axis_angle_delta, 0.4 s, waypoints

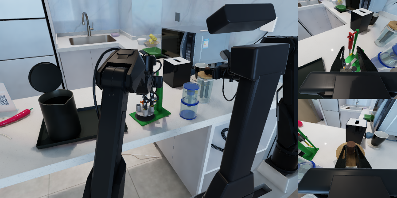R 462 -312 175, 94 28 -19, 29 -96 1, 22. L 462 5 180, 81 -51 -31, -54 -84 -2, 37. Camera -278 333 533, 80 -34 -49, -39 -92 0

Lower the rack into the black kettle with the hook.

right position: 0.0 0.0 -1.0; rotation: -0.14 -0.97 -0.18 0.2; gripper: 0.0
left position: -0.1 -0.1 0.0; rotation: -0.46 -0.33 0.82 0.2; gripper: 3.6
